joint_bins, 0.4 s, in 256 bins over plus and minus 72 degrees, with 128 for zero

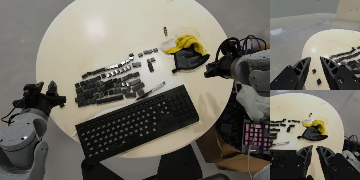R joints -114 33 71 -127 118 -4 -18, 378 -337 112, 57 5 -82, 9 -100 0, 17. L joints 100 -52 -82 -123 -43 40 17, 469 213 127, 84 -17 -51, -20 -98 -1, 26. Camera 105 24 798, 36 -11 -93, -30 -96 0

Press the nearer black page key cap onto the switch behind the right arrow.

128 128 128 128 128 128 128 51 132 140 140 126 102 125 156 84
